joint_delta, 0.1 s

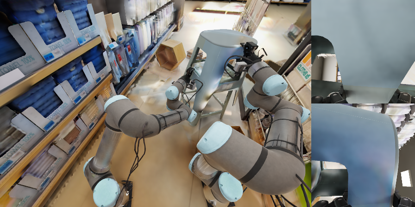R joints 43 -101 110 -192 -43 92, 570 -431 651, 100 0 5, -5 2 100, 70. L joints 39 -55 83 -204 -78 -90, 690 -239 425, 78 -62 -8, -6 5 -100, 74. Camera -111 67 969, 68 -3 -73, -4 -100 -1

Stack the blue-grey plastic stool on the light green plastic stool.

R501502507491500501460 L500504504492498500462
